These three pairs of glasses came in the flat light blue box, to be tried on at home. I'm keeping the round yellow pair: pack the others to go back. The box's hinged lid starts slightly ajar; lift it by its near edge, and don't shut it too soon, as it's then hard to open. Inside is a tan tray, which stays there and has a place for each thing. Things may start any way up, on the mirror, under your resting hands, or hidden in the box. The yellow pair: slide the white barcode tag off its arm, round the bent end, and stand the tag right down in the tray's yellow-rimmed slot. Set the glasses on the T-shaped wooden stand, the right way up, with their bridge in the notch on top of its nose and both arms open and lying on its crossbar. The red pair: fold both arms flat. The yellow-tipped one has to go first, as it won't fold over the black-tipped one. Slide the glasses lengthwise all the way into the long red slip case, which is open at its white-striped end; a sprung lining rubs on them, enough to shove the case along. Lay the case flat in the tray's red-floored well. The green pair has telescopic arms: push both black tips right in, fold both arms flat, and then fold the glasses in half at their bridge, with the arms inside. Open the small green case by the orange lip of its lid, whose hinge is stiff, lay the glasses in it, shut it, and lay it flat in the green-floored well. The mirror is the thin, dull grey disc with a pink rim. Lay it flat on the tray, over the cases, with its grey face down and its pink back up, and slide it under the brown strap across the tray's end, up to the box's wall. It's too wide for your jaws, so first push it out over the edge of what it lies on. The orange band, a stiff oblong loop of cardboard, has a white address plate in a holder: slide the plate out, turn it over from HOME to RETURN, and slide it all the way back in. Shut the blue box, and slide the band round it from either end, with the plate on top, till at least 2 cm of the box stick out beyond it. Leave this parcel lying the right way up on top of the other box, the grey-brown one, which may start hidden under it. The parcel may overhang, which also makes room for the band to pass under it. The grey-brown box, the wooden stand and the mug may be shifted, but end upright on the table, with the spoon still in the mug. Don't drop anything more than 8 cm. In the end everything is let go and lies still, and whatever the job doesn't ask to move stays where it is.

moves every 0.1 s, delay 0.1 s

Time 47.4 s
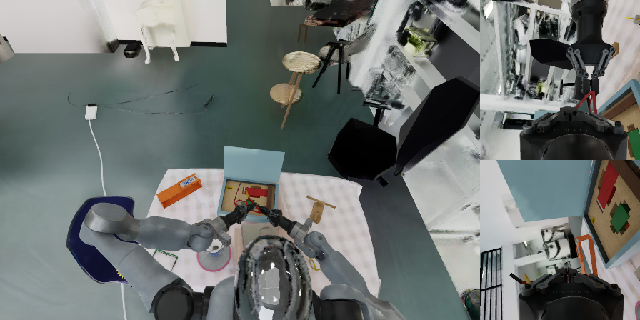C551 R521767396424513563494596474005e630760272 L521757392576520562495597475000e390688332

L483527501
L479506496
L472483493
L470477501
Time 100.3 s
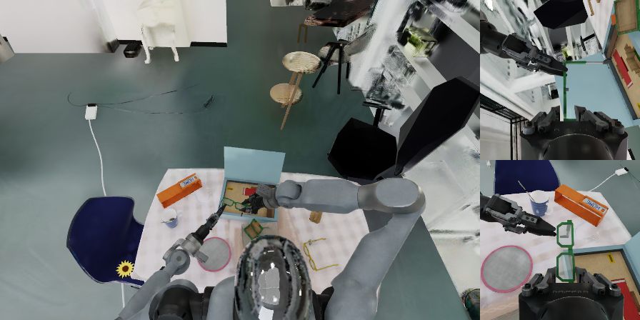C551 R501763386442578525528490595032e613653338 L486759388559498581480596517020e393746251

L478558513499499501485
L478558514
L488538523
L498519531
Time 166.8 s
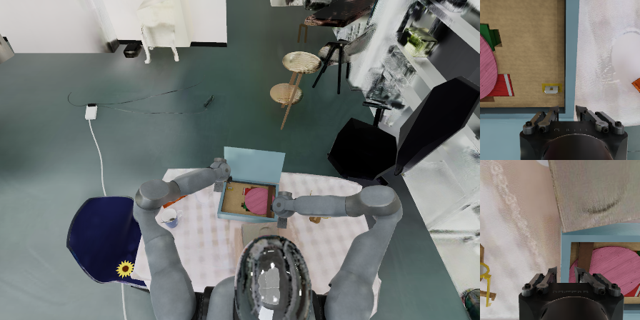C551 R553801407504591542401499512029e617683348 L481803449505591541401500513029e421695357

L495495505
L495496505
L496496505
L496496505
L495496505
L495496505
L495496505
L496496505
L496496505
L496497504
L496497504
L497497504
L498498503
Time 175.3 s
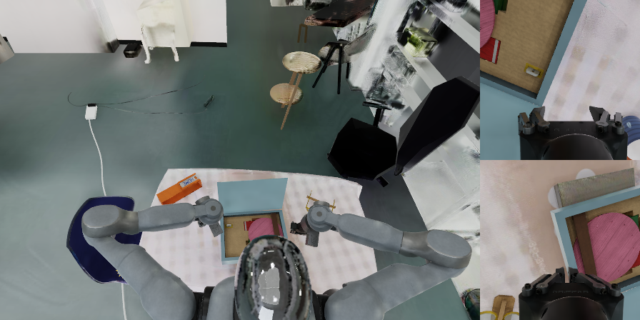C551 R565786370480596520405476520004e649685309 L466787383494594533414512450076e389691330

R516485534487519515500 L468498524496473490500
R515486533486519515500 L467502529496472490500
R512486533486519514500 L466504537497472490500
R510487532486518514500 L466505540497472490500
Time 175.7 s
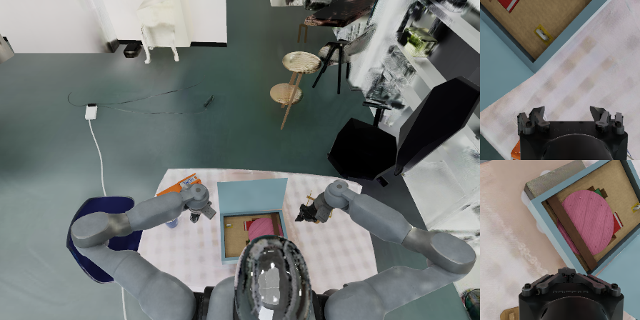C551 R568780380461592508422463550000e650687308 L455787392498597524442519421077e385693324

R505487530486518515500 L465505542496471490500
R504488529485518514500e495509514 L465505543496471490500
R500488528485517514500e494511516 L465505544496472491500
R496488529485518515500 L465506543496472491500
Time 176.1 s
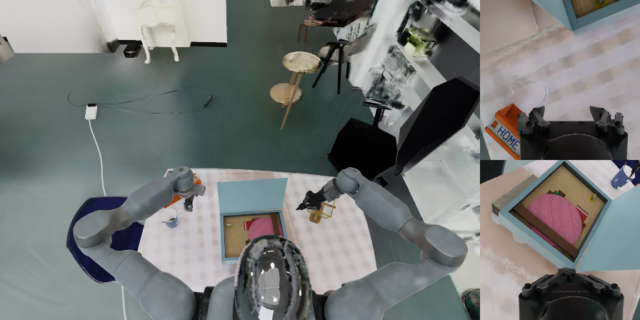C551 R568773391442581501447461576000e648688313 L444789408505598518481518404077e386696326

R495489528485518514500 L465506543496471490500
R495489527485518514500 L464506542496471490500
R494489526485517514500 L463506543496472491500
R494490526485517514500 L464506543496472491500
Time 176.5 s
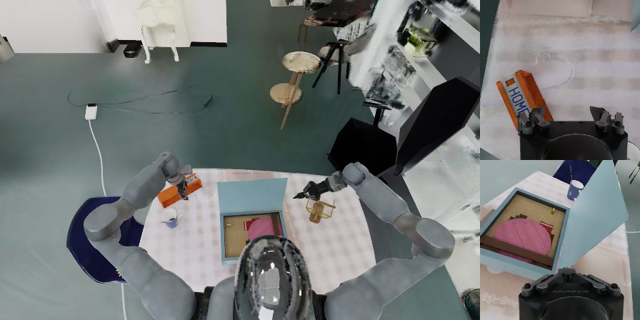C551 R564766401424565503478471593000e645691319 L432791426513598514523511403077e390699333

R493489526485517515500 L467505537496474492500
R494490525484517515500e497518506 L468505532497476493500
R490492521486515512500e498517504 L477503522498484495500
R484493516489513511500 L484502513498490497500
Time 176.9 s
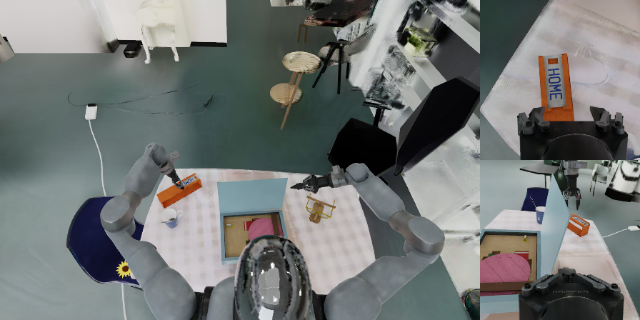C551 R560759412413548511507490599000e644696322 L422793441520597515554502416077e398703341

R473496507494507506500 L493500507499495498500
R466501497497502502500 L498500502
R468496484
R477494474
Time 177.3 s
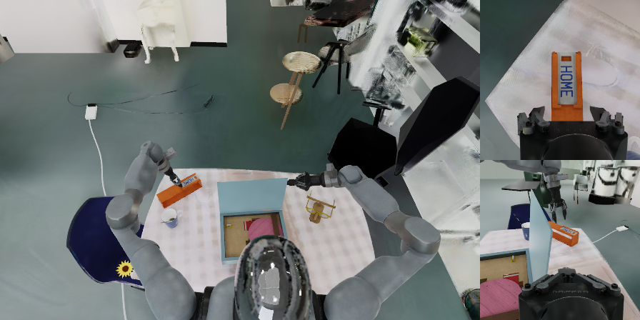C551 R549757415411542517518499598000e644698322 L419793444521597515560500420077e401704343

R491492463 Le501493501
R497491454e520504464 Le501492501
R502499451e520508460 L497499501
R502504451
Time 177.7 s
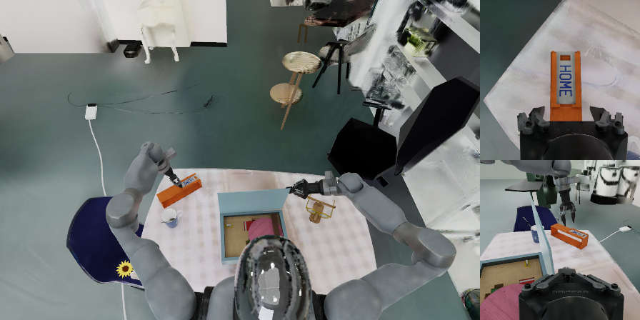C551 R546754401411542517518499598000e649698312 L419794443521597515560499420077e401702344

R503513451
R503517452
R502525453
R502528456
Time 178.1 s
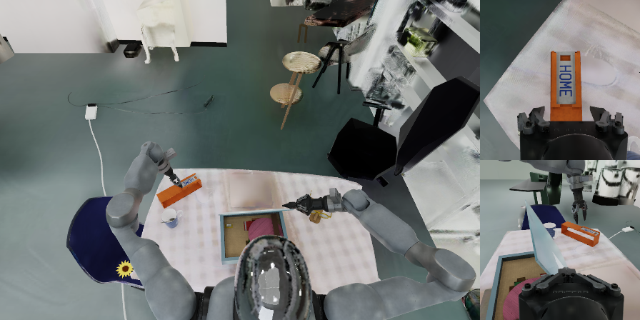C551 R547758383411541517518498598000e654700297 L419794443521597515560499420077e401702344

R502533460 Le501493501
R502536464 Le501492501
R502541468 L498500500
R502543471e501510493
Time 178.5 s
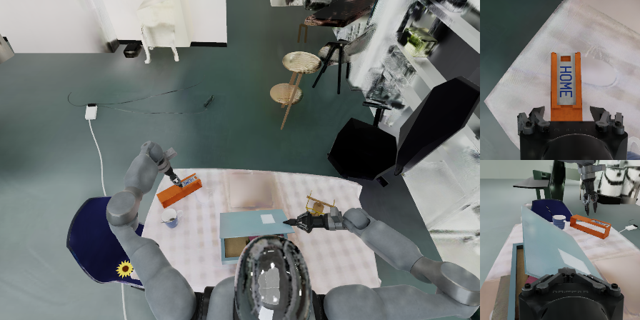C551 R548770369410541517517498598000e656701288 L419793443521597515560499420077e401700344

R502546476e499512499
R501546481
R501533488
R500520492
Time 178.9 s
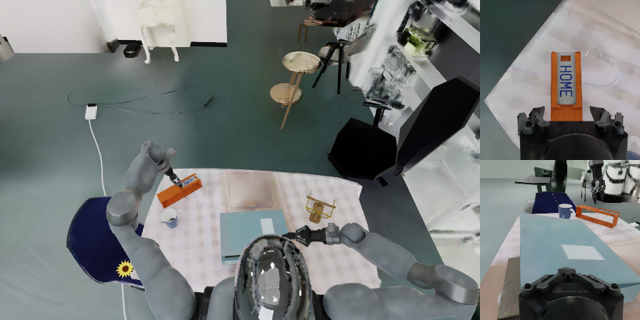C551 R549787361410541516517498598000e655704288 L419793443521597515560499420077e401700344

R500513497
R500514496 Le501493501
R500514496 Le501492501
R500513496 L498500499
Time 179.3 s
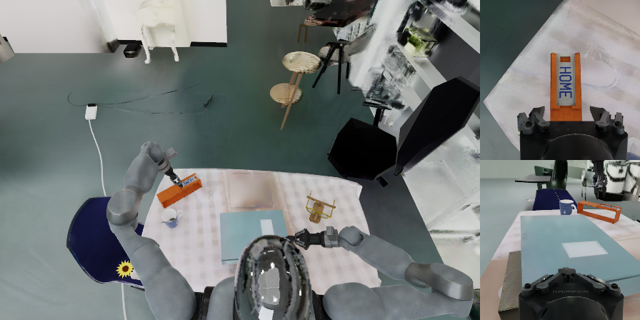C551 R549791361410541516517499598000e655706289 L420793443522596515560499420077e401699344

R500509497
R500506497
R500503497
R500503497
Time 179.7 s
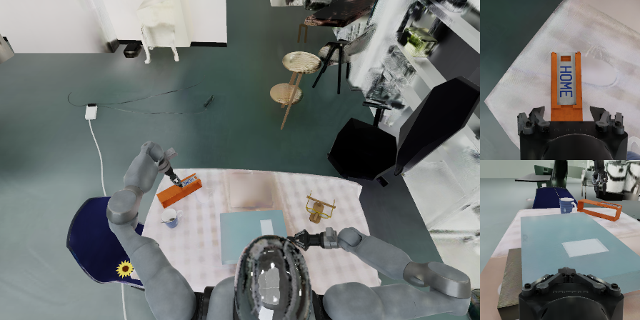C551 R549794360410541516517499598000e655706291 L419793443521597515559499420077e402698345

R500503497
R500503497
R500503497
R500503497
R500503497
R500503497
R500502498
R500502498
R500502498
R500502498
R500502498
R501502498
R501502498
R501502498
R501502498
R501502498
R500501499
R500501499
R500501499 L501506501
R501501499 L503513503
L504518503
L505517503
L504515503
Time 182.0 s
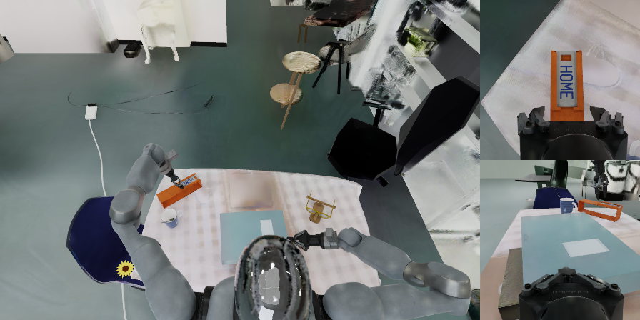C551 R548794360410541516517499599000e655706291 L420798444521597515560499420077e403700346

L504514502
L504510501
L502506501
L502503501500500500460
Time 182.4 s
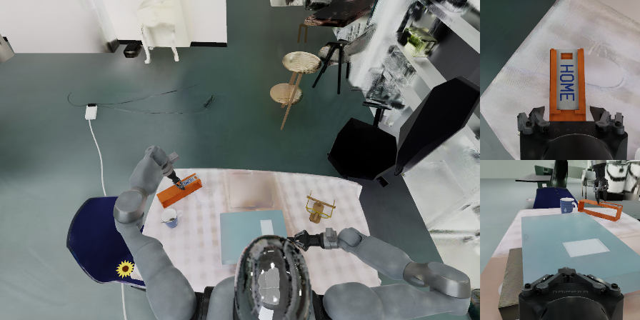C551 R548794360410541516517499599000e655706291 L421802445521597515560499420077e405703347

L502502501500500500460
L502501500500500499460
L503501500500500499460
L502501500500500500460
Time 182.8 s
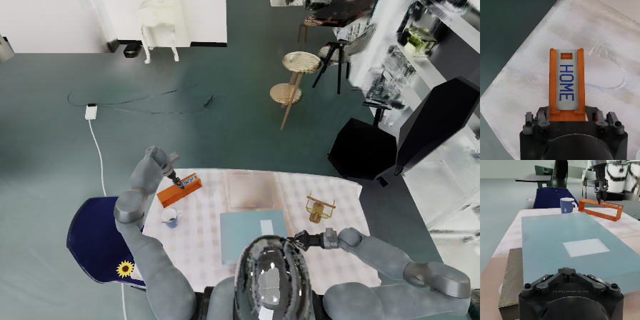C551 R549794360410541516517499599000e655706291 L421803445521597515560499420060e405703347

L501502500500500500460
L503485498500501500490
L505467497500502500490
L519457490500508500490
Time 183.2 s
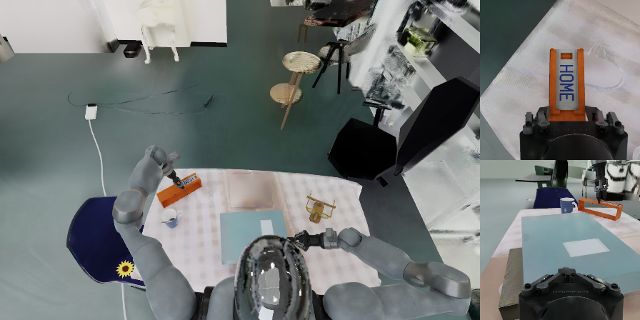C551 R549794360410541516517499599000e655706291 L421799444521597515560499420060e404701346

L531461481500514500490
L541465474499518499490
L543465472500519499490
L545469470500519500490
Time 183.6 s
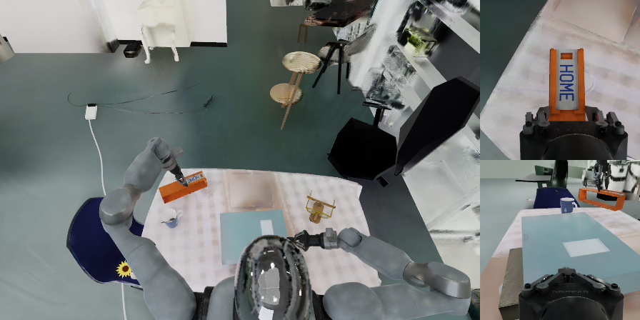C551 R549794360410541516517499599000e655706291 L430784438523597511547499411060e399692342

L546473468500520500490e496477492
R498484500501498497500 L549478467500522500490e499479495
R495466500503496494500 L547481467500522501490
R487455504511491489500 L549485465500522500490
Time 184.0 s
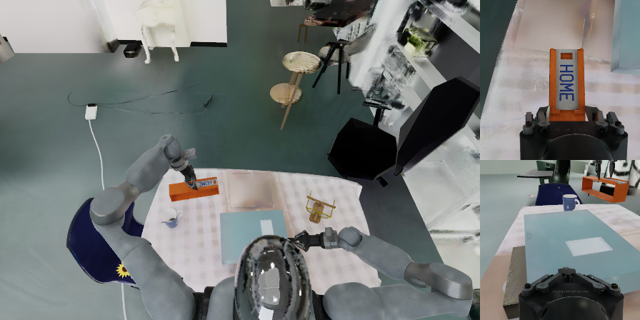C551 R549792358412545513515500599000e655705290 L450771423525597504516500401060e397683338

R480453508516486485500 L551486465500522500490
R476458507516484484500 L552487465500523500490
R476465507517485484500 L552487465500523500490
R476471506516485484500 L550491465500522501490e515485510
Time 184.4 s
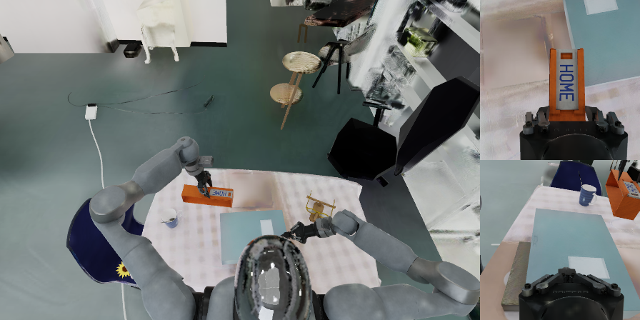C551 R544781359424565507494482598000e655702291 L470766409525597496485500401060e399679339

R476476504516484484500 L550494466500523501490e518484512
R475479504516483483500e488502540 L548503466500523500490
R476481503515484483500e484501545 L547511466499521500490
R474481503515484484500 L543516468499519500490
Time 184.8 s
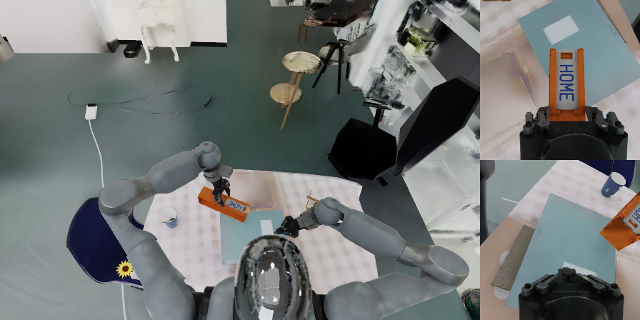C551 R538776361444583506465469589000e651701306 L489765394523597489455500411060e406675344

R475482502515484483500 L540517471500518500490
R475482502515483483500 L528517480500513500490
R476485501514483483500 L519516486500509500490
R478491504511487487500 L509515494500504500490e510497506
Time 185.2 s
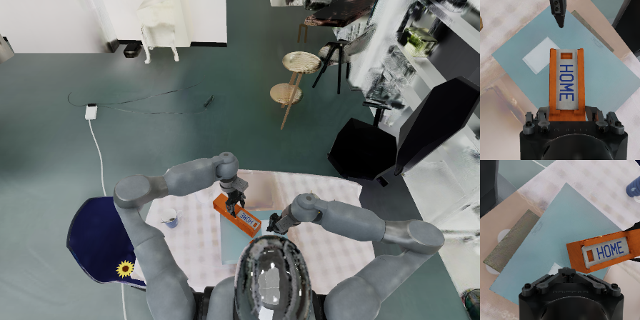C551 R531771363466593513439467572000e641696326 L502771384520597484437500422060e413676350

R478497505509490490500 L504514496e508496504
R482505508505495495500 L500510499
R484508509502497499500 L500506500
R490507508 L501504499
